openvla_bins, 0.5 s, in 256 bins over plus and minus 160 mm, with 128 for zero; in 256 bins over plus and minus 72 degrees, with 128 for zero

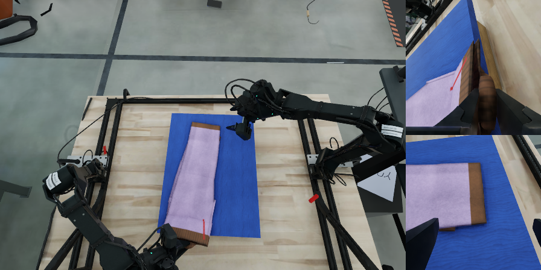R 109 -63 845, -71 14 69, 23 -88 42, 79. L -54 357 707, 81 -6 58, -15 94 31, 12. Camera 919, -2 -44 -90

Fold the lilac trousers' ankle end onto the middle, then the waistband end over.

97 130 143 128 126 127 254 128 128 128 128 128 128 0
